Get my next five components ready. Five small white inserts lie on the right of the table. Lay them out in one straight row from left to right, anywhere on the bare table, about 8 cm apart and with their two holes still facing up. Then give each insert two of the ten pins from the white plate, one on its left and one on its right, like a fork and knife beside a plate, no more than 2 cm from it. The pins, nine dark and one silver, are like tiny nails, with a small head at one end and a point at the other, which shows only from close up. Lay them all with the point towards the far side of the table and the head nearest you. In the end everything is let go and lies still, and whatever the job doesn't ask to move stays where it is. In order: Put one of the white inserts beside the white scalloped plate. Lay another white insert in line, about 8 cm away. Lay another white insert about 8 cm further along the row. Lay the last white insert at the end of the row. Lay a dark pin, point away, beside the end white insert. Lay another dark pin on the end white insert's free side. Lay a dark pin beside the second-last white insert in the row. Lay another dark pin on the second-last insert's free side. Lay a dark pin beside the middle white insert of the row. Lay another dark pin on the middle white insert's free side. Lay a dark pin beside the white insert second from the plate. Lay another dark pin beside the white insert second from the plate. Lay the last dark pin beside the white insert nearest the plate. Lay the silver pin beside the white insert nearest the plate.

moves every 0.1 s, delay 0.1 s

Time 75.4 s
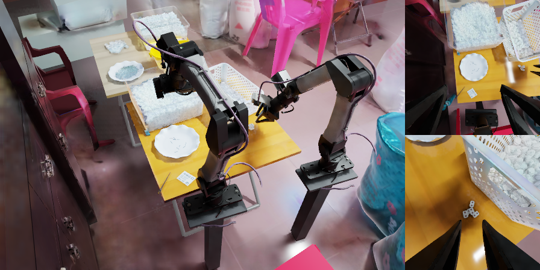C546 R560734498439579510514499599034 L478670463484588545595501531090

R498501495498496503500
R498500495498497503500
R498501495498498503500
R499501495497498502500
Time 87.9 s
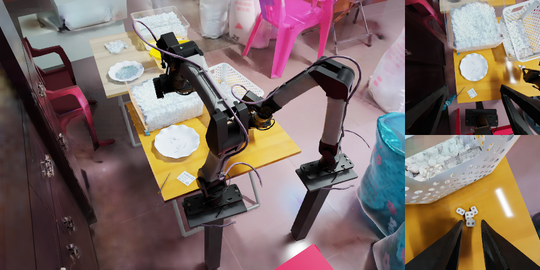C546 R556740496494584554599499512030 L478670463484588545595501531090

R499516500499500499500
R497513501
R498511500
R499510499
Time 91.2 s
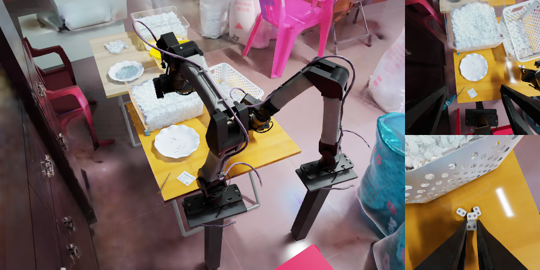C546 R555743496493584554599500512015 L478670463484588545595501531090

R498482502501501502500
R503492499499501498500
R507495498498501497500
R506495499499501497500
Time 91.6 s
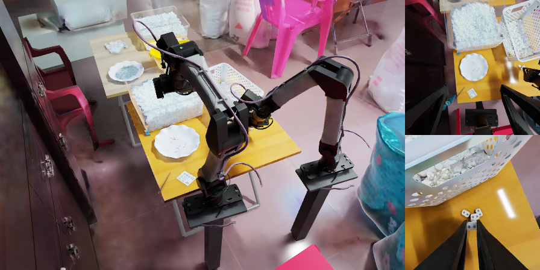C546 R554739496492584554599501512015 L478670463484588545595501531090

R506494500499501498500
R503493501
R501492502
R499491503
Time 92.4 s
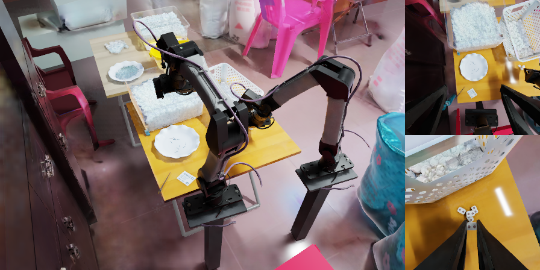C546 R556739496495585553599499512015 L478670463484588545595501531090

R500499501
hold
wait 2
R497497497499493500500
R493494494499485499500
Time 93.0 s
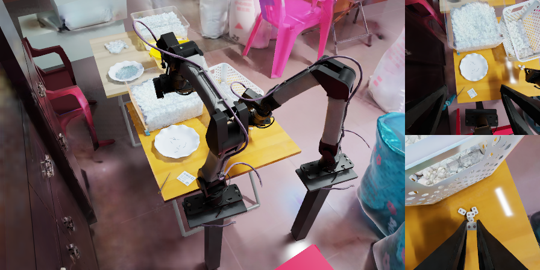C546 R556738496494585553599499512015 L478670463484588545595501531090

R487492489498478499500
R483494484497475499500
R479499478496473498500
R477501475495472498500
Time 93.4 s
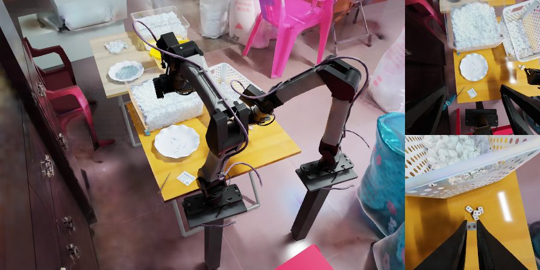C546 R552734494485585550596499530015 L478670463484588545595501531090

R471501471495471498500
R467499470496471498500
R464497469496471499500
R463498468496472498500
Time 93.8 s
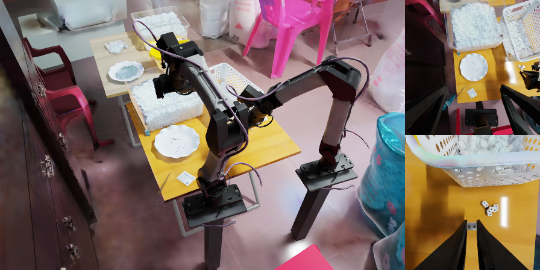C546 R545733487475588541584499554015 L478670463484588545595501531090

R465503467496472497500
R467508466496472495500
R469512466495472494500
R469512466495472494500
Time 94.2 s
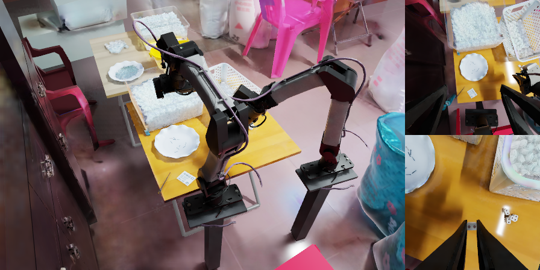C546 R533731480466588532567499574015 L478670463484588545595501531090

R469511466496472494500
R469511465496472494500
R470513464496472494500
R471514464496472494500
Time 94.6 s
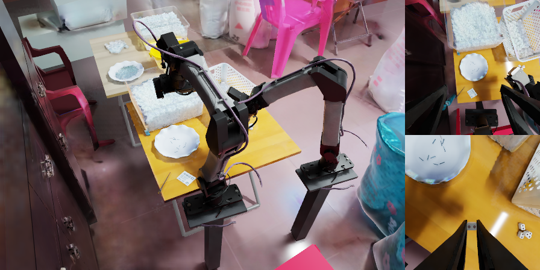C546 R523730472462590521546498589015 L478670463484588545595501531090

R472515463497472493500
R472516463497472493500
R473516464497472493500
R476518465497472493500
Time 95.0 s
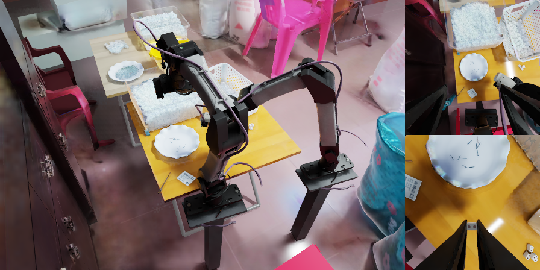C546 R512731464461591511522498598015 L478670463484588545595501531090

R480519467497472492500
R482520468497471492500
R484521470498471492500
R487522471498471492500
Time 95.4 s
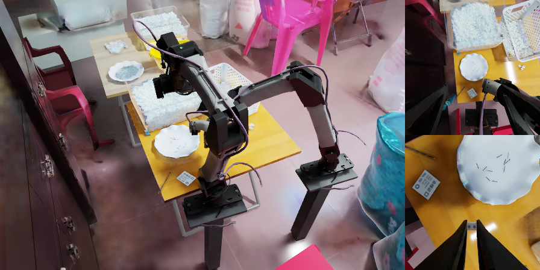C546 R503732457463593502496497600015 L478670463484588545595501531090

R492525473498471492500
R495528475498471492500
R501525480497478493500
R504526483497486494500
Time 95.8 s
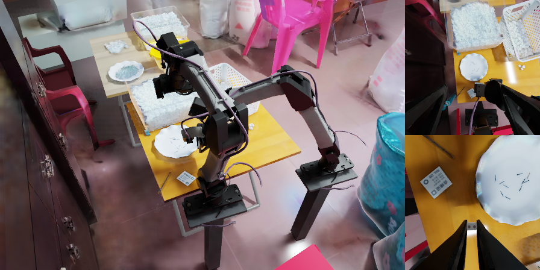C546 R498735453467594494472496596015 L478670463484588545595501531090

R506526485497491495500
R504526486496494496500
R504528487496496496500
R504529487496497496500
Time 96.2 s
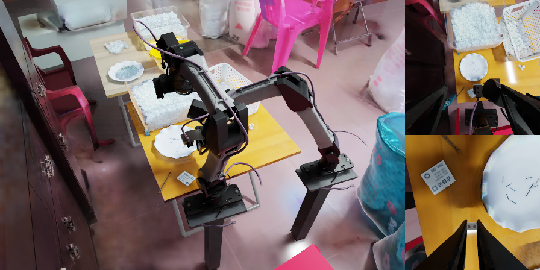C546 R499737452470595492465496593015 L478670463484588545595501531090

R504528487496497496500
R505529487496497496500
R505530487496497496500
R506528487496497496500
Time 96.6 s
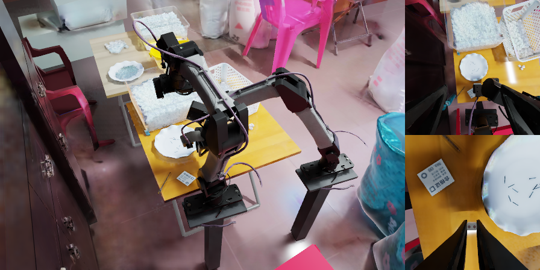C546 R498739452470595492464496593015 L478670463484588545595501531090

R506526487496497496500
R506523487496497496500
R506522487496498496500
R506522487496498496500
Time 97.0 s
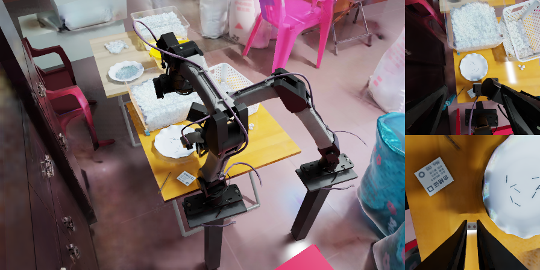C546 R498740452469595492464496593015 L478670463484588545595501531090

R506523487496498496500
R506520488497498496500
R504512492498499497500
R501503496
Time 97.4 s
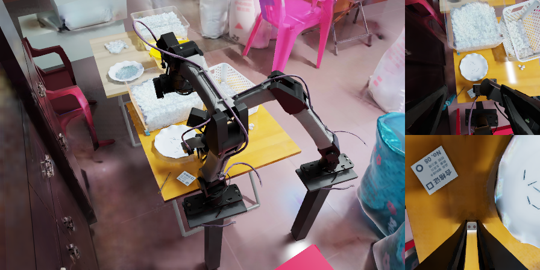C546 R500746450473596489462500593015 L478670463484588545595501531090

R499498500
R499497501
R499498501
R499498501
R499498501
R499498501
R499498501
R499498501
R499498501
R500498501
R496492502500500502514
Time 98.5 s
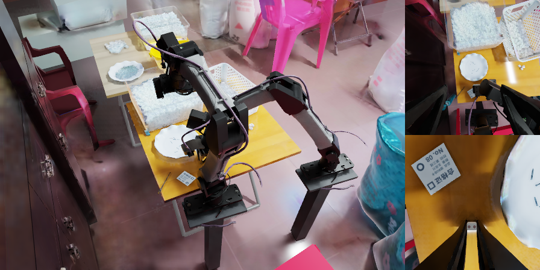C546 R500746449474596489462501592015 L478670463484588545595501531090

R493486502501500504514
R490479503501500505509
R488473503501500506500
R492474503501500504500
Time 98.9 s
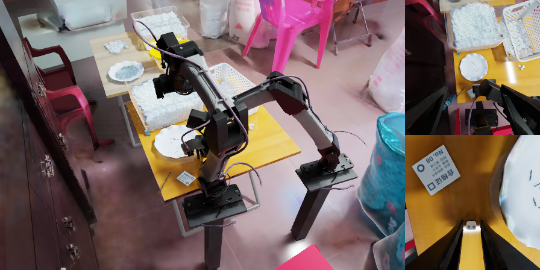C546 R499746449473596489462500592028 L478670463484588545595501531090

R498478501500500502500
R507478505499508501500
R512475509498516502500
R516473514499522504500
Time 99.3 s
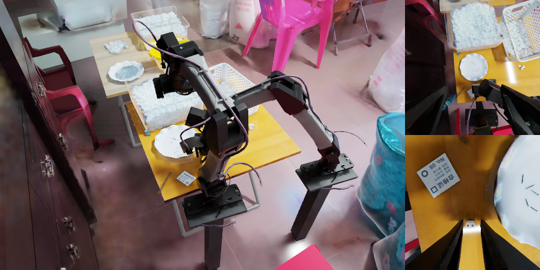C546 R499743449473596489465501594029 L478670463484588545595501531090

R518475519500525506500
R518479527501527508500
R519482533502528509500
R521483537502529509500
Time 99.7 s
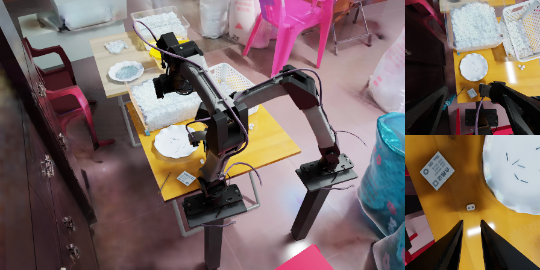C546 R507739452469595493486503599029 L478670463484588545595501531090

R521483539503529510500
R522483540504528511500
R523484540505528511500
R524485540506528510500
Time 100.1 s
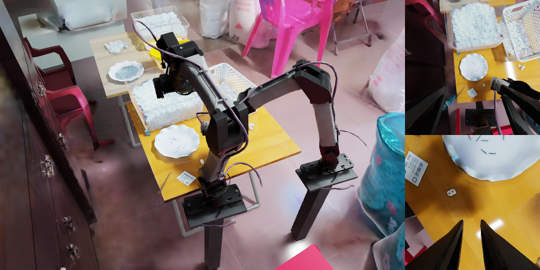C546 R517737461464593502513503599029 L478670463484588545595501531090

R524486541506528510500
R524487542506528510500
R526488542507528510500
R527489542508528509500
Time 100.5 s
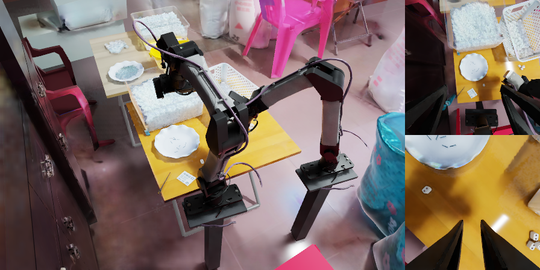C546 R526736470461591514538502592029 L478670463484588545595501531090

R527489541508527509500
R527489542508528509500
R529490542509528508500
R529491541510528508500
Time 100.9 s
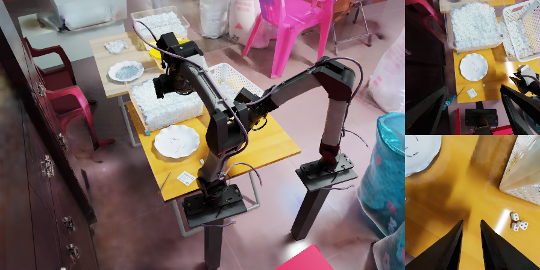C546 R536736480463589527560501580029 L478670463484588545595501531090

R529492540510528507500
R519491531509521506500
R517491530509520506500
R517491528509520506500
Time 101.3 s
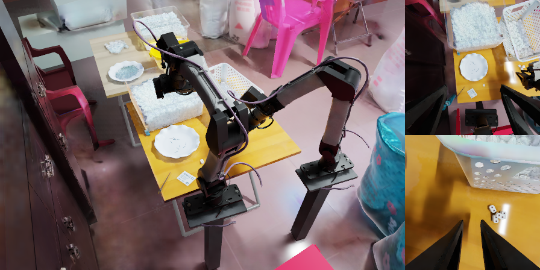C546 R544737488468586539577500564029 L478670463484588545595501531090

R518492526509519505500
R517492524509519504500
R515491522509518504500
R514492521509517504500
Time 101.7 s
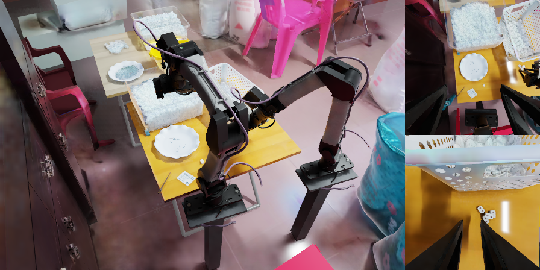C546 R548737493472584547586500551029 L478670463484588545595501531090

R515494520508515503500
R512494517507512502500
R511496515507513501500
R511498514507514501500
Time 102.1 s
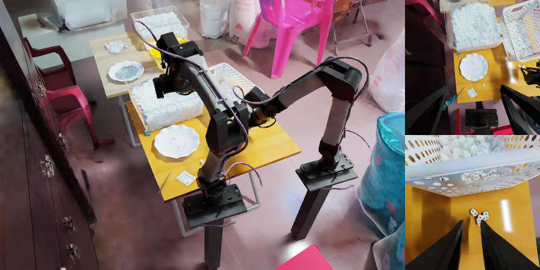C546 R551737496476582552591500541029 L478670463484588545595501531090

R512501514507515501500
R512503514507515501500
R510502511506512500500
R508500509506509500500
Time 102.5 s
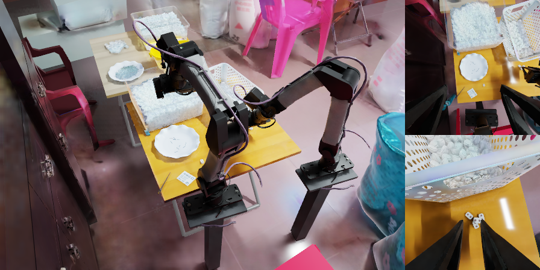C546 R552737498481580556595501531029 L478670463484588545595501531090

R507499508505506499500
R506499507505504499500
R505499506505503499500
R505499506505503498500
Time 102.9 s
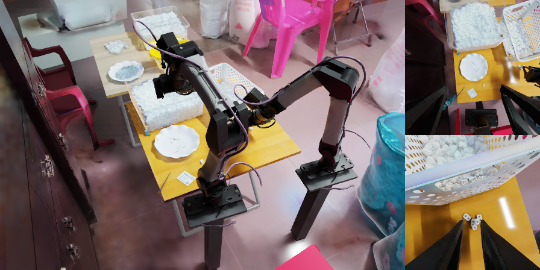C546 R553737499483579558596501527029 L478670463484588545595501531090

R505500504504502498500
R503501502
R502501501
hold
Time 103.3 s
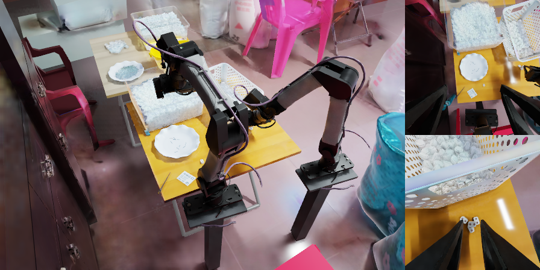C546 R554737500485577562597499525029 L478670463484588545595501531090

hold
hold
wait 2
R502501495499500500505
R504501492499500500505
